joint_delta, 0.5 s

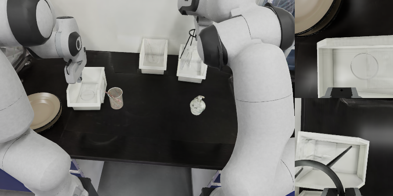R joints 28 38 -27 -80 20 115 131, 720 -210 256, 3 4 -100, -100 -2 -3, 8. L joints -22 8 28 -136 -5 132 -40, 463 348 157, -19 -2 -98, 98 6 -19, 0. Camera -212 -21 811, 66 4 -75, 7 -100 1

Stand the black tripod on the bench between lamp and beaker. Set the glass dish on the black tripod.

R505492493506477466524492 L479476518483520481472500
